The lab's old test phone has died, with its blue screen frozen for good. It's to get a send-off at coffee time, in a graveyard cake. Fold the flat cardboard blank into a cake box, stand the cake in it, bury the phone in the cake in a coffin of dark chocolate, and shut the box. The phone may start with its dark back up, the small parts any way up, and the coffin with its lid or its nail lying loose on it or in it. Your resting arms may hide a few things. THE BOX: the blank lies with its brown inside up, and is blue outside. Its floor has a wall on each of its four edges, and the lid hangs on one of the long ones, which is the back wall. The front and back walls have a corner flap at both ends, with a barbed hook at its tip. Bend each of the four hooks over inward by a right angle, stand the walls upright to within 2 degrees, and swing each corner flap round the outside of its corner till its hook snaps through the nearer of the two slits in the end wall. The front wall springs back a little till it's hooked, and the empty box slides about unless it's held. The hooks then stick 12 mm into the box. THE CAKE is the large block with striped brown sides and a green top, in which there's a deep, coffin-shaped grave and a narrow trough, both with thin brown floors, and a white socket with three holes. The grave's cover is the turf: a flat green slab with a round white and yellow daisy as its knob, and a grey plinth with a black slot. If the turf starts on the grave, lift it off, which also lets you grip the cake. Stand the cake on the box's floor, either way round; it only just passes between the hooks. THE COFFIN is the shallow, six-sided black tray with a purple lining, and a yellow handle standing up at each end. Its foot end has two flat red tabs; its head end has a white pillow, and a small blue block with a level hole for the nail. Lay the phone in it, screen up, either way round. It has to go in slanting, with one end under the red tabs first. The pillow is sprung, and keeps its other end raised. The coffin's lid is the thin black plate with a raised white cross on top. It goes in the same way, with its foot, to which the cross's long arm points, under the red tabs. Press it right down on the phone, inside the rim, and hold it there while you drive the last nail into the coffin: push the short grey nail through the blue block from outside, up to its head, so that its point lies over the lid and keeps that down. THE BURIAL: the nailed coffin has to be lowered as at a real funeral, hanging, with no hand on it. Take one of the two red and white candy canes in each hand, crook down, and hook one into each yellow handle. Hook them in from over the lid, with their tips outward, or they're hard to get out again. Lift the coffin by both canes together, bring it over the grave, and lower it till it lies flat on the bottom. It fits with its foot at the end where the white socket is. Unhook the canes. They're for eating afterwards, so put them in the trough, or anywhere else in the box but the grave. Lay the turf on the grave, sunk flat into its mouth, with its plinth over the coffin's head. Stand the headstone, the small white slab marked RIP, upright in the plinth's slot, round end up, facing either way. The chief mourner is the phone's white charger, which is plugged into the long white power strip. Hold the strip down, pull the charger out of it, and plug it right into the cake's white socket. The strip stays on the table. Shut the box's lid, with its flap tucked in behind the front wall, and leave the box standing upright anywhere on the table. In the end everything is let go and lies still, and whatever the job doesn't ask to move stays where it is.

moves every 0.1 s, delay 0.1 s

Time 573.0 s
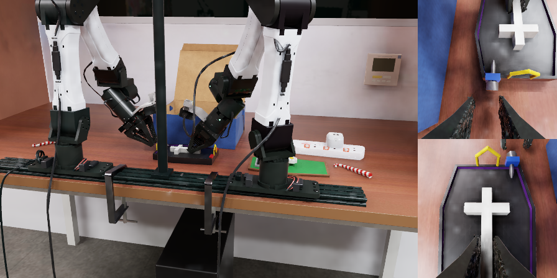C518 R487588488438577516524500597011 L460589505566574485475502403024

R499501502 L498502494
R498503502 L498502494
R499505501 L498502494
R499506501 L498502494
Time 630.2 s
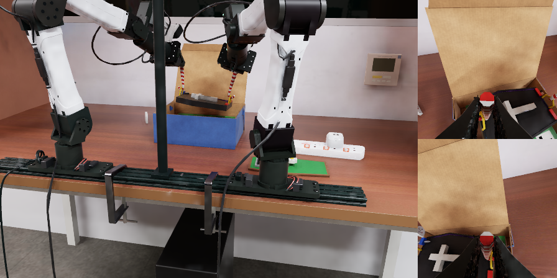C518 R520538537506549587594525479011 L478534548552546572583492445012

R498509501 L499530496495502503490
R497509501 L499530496495502503490
R497510501 L499530496495502503490
R497510501 L499530496496502502490
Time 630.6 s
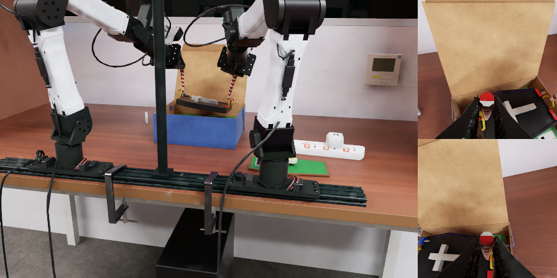C518 R520540537506550587595525479011 L479537549552546572583492445012

R498509501 L499529495496502502490
R497506501 L498527495495502503490
R497504501 L498524495495502503490
R498502501 L499522495495501502490
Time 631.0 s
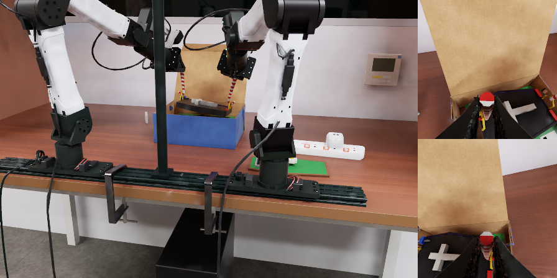C518 R520542537506550587595525479011 L479539549552546572583492445012

R498502501 L499522495495501502490
R498502501 L498521495495501502490
R498502501 L499521495495501502490
R497502501 L499522495495501502490
R497502500 L498521495495501502490
R497502500 L498521495495501502490
R498501500 L499521495495501502490
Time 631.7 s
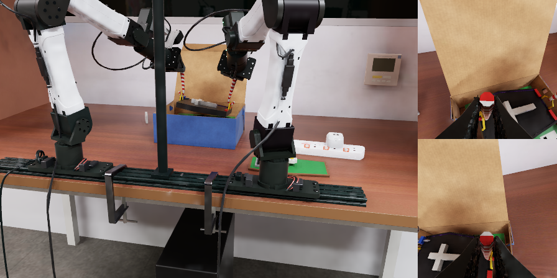C518 R520543537506550586595525479011 L479539549552546572583492445012

R498500500 L498521495495501502490
R498500500 L498521495495501502490
R498500500 L498521495495501502490
R500500500500500500490 L500500500500500500490
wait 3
L500507499498500501490
L500515498497500502490
L499522498495499503490
L499527497494499503490
L499526497494499503490
L499526495494499503490
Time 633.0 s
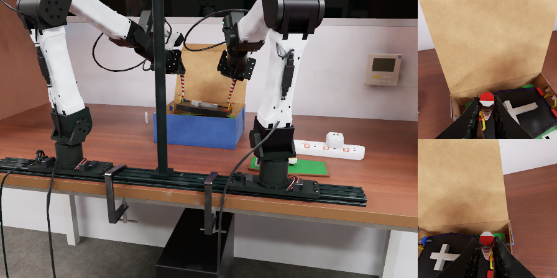C518 R520543537505550586595525480011 L479541549551548571583492445012

L499524495494499503490
L499522495495499502490
L499520495495499502490
L499518495496499502490
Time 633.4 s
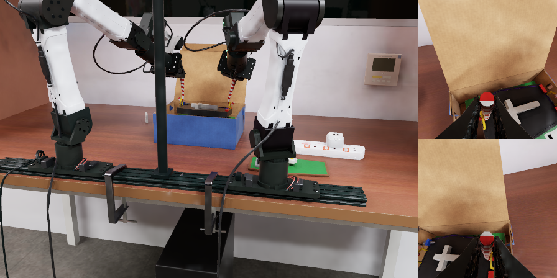C518 R520543537505550586595525480011 L479544549551550570584492446012

L499509496498500501490
L500503497499500500490
L500503497
L500503497
L500503497
L500503497
L500503497
L500503497
L500503498
L499503498
L499503498
L500503498
L500502498
L499502498
L499502498
L500502498
L499502498
L499502498
L499502498
L499502498
L499502498
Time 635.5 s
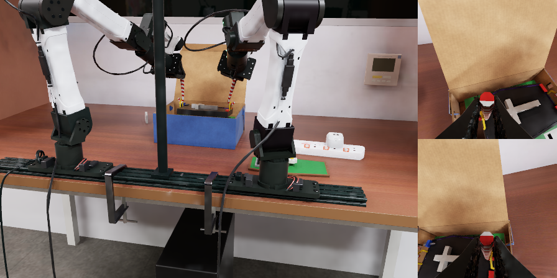C518 R520543537506550586595525480011 L479544549550550570584491446012

hold
hold
hold
hold
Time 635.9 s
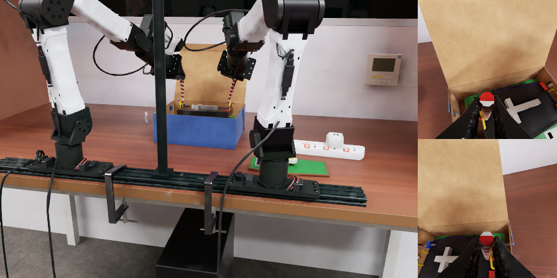C518 R520543537506550586595525480011 L478545548550551570584491446012

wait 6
R498500500
R498500500500499501490
R498500500
R498500500
R498500500
R498500500
R498500500
R498500500
R498500500
hold
hold
hold
R499502500 L501502500
R499505501 L501504500
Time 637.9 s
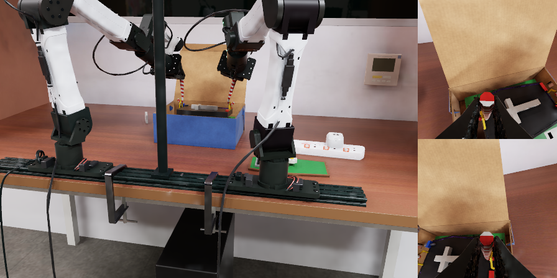C518 R520543537505550586595525480011 L478545548550551570584491446012

R499507501 L501506500
R500509500 L502507501
R500509500 L502506501
R500508500 L502508501
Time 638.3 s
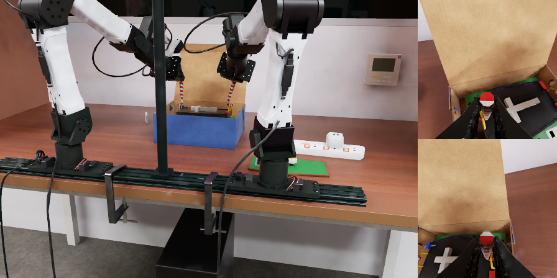C518 R520545537505550587595525480011 L478547548550551570584492446012

R500509500 L503509501
R501509500 L503509502
R501509500 L503510502
R501509500 L503512502
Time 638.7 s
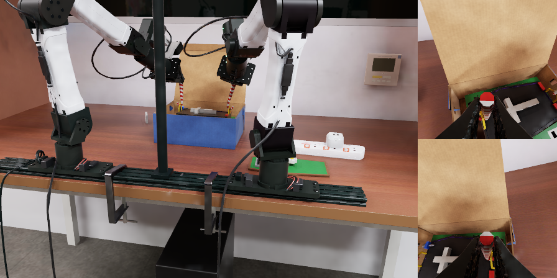C518 R520547537505550587595525480011 L478548548550550571584492446012

R501509500 L503514502
R501509500499499500490 L504515502
R501507500 L504514502
R501504500 L504513502
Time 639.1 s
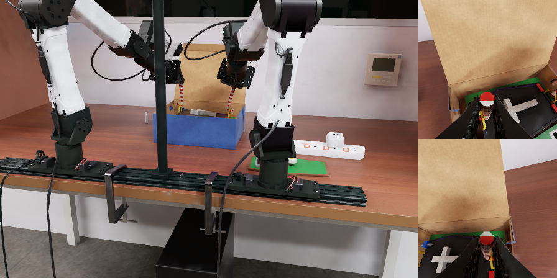C518 R520549537504550587595526481011 L478549548550549571584492446012

R501502500 L504510502
L504509502
L503508501
L503506501
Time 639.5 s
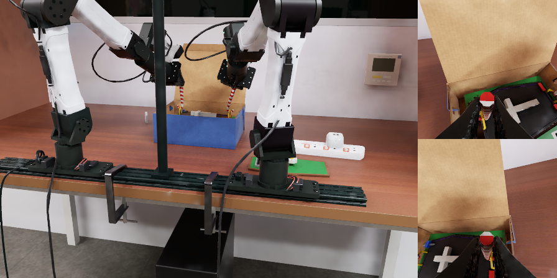C518 R520549537504550587595526481011 L478550548550550571584492447012

L503506501
L502505500
L502504500
L502503500
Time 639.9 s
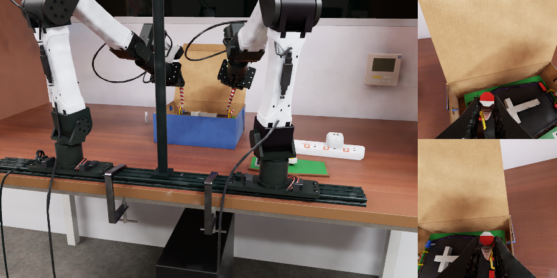C518 R520550537504550586595526481011 L478551548550550571584492447012

L502503500
L502503500
L502503500
L502503500
L502503500
L502503500
L502503500
L502503500
L502502499
hold
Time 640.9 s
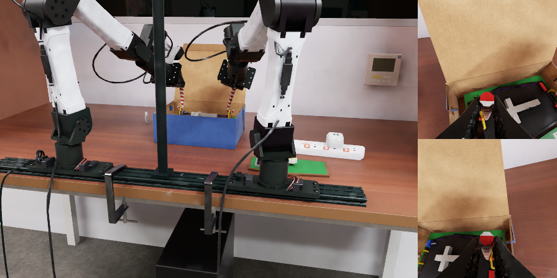C518 R520550537504550586595526481011 L478552548550551570584492447012

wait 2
R500505500 L501505499
R500510500 L501510500
R500514500 L501514499
R499514500 L501516499
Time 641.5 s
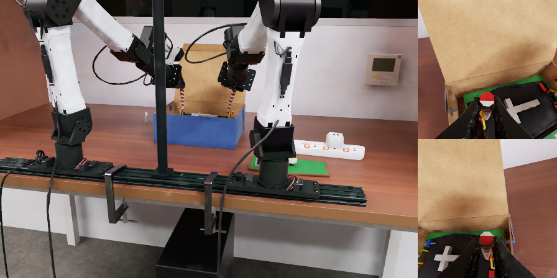C518 R520552537504550587595526481011 L478553549550550571584492446012

R499513499 L500515499
R499513499 L500515499
R499513500 L500515499
R499513500 L501514499
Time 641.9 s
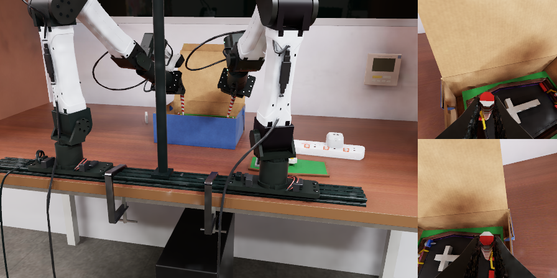C518 R520557537504550586595526481011 L478559549550550571584492446012

R499511500 L501512499
R499509499 L501510499
R499508500 L500509499
R499509499 L500510499
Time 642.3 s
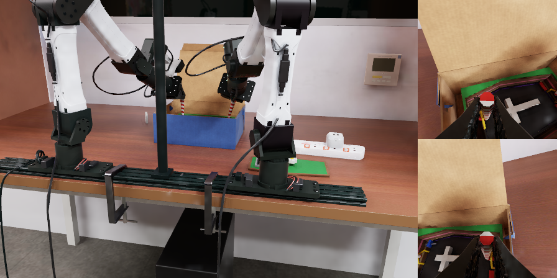C518 R520560538504550587595526481011 L478562549550550570584492446012

R499510499 L500510499
R499510499 L500512498
R499509499 L500511498
R500508498 L500510497
